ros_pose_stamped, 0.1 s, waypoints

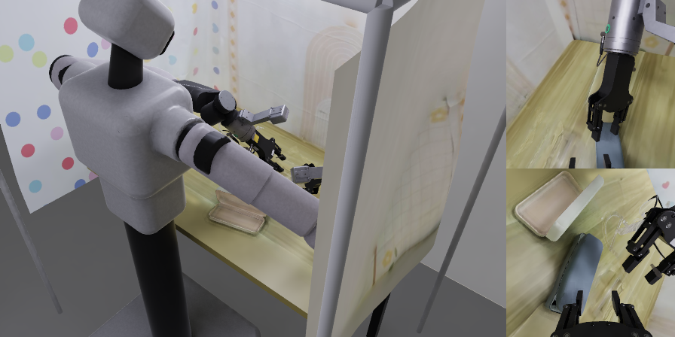R 383 -201 101, -3 76 -65, 52 57 64, 40. L 379 -137 146, 43 -51 -75, -88 -44 -21, 39. Camera -521 -787 1060, 59 49 -65, 64 -77 0
right_pose: {position: {x: 0.3829, y: -0.2008, z: 0.1009}, orientation: {x: -0.237, y: -0.878, z: -0.398, w: 0.125}}
right_gripper: {position: 0.0398}
left_pose: {position: {x: 0.3793, y: -0.1374, z: 0.1463}, orientation: {x: 0.775, y: -0.522, z: 0.342, w: 0.095}}
left_gripper: {position: 0.0393}

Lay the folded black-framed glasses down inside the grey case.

finished: true
